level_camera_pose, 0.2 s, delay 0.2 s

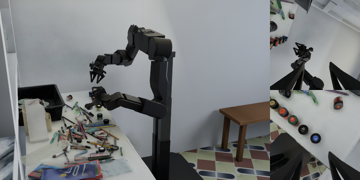R -287 703 2106, -30 82 -49, -86 0 52, 49. L -236 642 1733, -56 -11 82, -29 -90 -32, 49. Base. Camera 806, 0 34 94, 100 0 0
R428676776470582451414500552049 L441660683444489582471410468049 B500500500

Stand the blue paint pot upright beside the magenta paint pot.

R429675777470582451414500551050 L441660683444489582471410468050
